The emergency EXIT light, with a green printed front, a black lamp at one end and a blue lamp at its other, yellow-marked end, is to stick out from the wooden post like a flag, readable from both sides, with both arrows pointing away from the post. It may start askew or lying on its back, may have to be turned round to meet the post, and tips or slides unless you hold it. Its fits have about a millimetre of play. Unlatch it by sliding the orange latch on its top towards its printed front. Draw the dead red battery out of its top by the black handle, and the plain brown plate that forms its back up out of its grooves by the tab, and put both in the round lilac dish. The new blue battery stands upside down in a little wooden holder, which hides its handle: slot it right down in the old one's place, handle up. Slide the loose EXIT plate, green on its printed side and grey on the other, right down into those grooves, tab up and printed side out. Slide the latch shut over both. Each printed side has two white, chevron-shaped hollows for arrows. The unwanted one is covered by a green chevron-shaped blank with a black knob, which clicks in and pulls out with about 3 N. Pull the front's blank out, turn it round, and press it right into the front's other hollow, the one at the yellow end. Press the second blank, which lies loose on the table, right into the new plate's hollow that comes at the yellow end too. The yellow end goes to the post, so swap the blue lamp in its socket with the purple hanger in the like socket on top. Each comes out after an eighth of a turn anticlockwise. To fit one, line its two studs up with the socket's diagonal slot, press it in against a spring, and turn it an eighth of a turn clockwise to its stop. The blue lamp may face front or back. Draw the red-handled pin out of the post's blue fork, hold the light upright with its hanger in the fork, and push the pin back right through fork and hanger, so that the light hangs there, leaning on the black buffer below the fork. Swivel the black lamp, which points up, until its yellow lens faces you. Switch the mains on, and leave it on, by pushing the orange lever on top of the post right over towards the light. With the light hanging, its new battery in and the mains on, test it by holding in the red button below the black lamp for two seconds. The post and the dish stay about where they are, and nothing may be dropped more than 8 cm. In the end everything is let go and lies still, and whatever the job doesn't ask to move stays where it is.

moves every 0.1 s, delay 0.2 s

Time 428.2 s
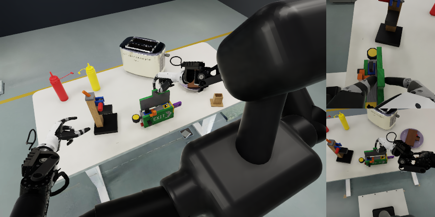C549 R496658412428563472460496592010e592598392 L428653367569512571428521567090e444602256

R500506499
R501507500e495495498
R500508500e494494498
R500506500
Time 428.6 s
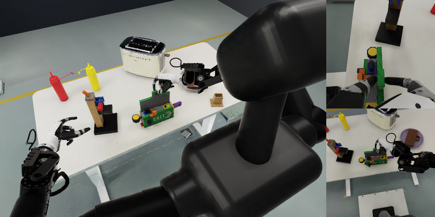C549 R496660412428563471460496592010e591597392 L428653367569512571428521567090e444602256

R500503500
hold
hold
hold
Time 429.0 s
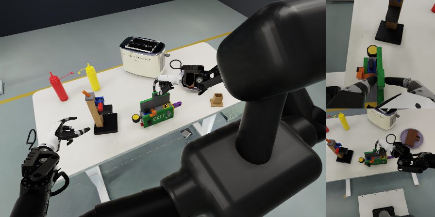C549 R496661412428564472460496592010e590597392 L428653367569512571428521567090e444602256

R500510500
R500519500
R501524499
R501522499
R500516499
R500512499
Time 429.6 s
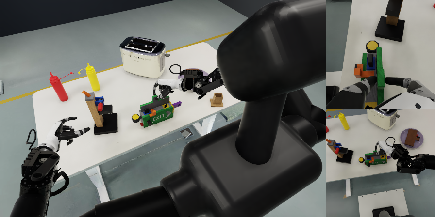C549 R496668412428564472460495591010e588601392 L428653367569512571428521567090e444602256

R500511500
R501510500
R500509499
R500507499
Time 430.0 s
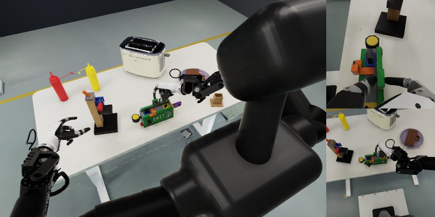C549 R496674412428564472460496592010e587604393 L428653367569512571428521567090e444602256

R500507500
R500507500
R500507500
R500504499
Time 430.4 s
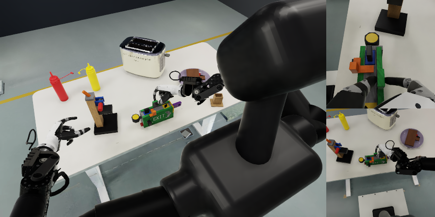C549 R496676412428564472460496592010e586606393 L428653367569512571428521567090e444602256

R501502499
R501502499
R501502499
R501502499
R501502499
R501502499
R501502499
R501502499
R501502499
R501502499
R501502499
R501502499
R501502500499499500526 L508489506498503504479
R501502500499499500526 L516478512497506508479
